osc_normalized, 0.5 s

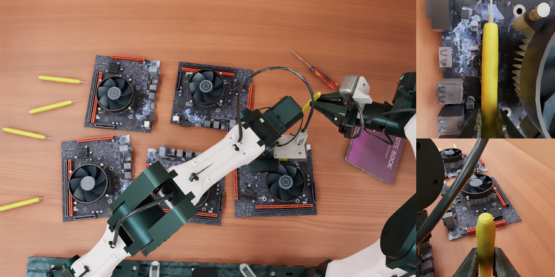R 393 -231 154, 35 87 -35, 92 -38 -3, 10. L 286 -144 25, -9 -28 -95, -99 -6 12, 10. Camera 148 1 863, 21 0 -98, 4 -100 1

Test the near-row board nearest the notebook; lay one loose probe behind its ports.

[0.000, 0.000, 0.000, 0.000, 0.000, 0.000, 1.00, 0.006, -0.011, 0.060, -0.028, -0.018, -0.003, 0.45]
